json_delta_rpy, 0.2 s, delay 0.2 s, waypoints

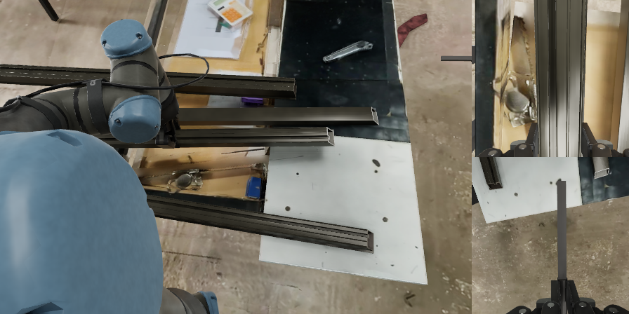R 438 -331 406, -4 -22 -97, 98 -18 0, 9. L 452 234 72, 1 -3 -100, 100 10 0, 41. Camera 71 0 759, 44 10 -89, 12 -99 -6

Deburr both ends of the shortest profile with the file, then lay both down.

{"right": {"position": {"x": 24.0, "y": 13.4, "z": -47.9}, "rotation": {"roll": -0.1, "pitch": 0.0, "yaw": 0.0}, "grip": 0.00}, "left": {"position": {"x": 0.4, "y": -0.3, "z": 0.1}, "rotation": {"roll": 0.1, "pitch": -0.1, "yaw": 0.1}, "grip": 0.01}}
